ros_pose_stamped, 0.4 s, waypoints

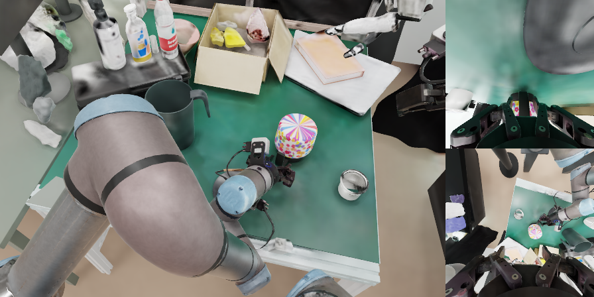R 381 -367 434, 48 0 -88, -2 100 -1, 87. L 522 -191 41, 65 -48 -58, 58 82 -2, 51. Camera -3 -7 858, 58 -2 -82, -1 -100 1
right_pose: {position: {x: 0.3807, y: -0.3673, z: 0.4335}, orientation: {x: -0.010, y: 0.968, z: -0.001, w: 0.249}}
right_gripper: {position: 0.0874}
left_pose: {position: {x: 0.5221, y: -0.1906, z: 0.0407}, orientation: {x: 0.266, y: 0.849, z: -0.148, w: 0.432}}
left_gripper: {position: 0.0515}

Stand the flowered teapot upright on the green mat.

left_pose: {position: {x: 0.5239, y: -0.1908, z: 0.0398}, orientation: {x: 0.262, y: 0.850, z: -0.146, w: 0.433}}
left_gripper: {position: 0.0117}
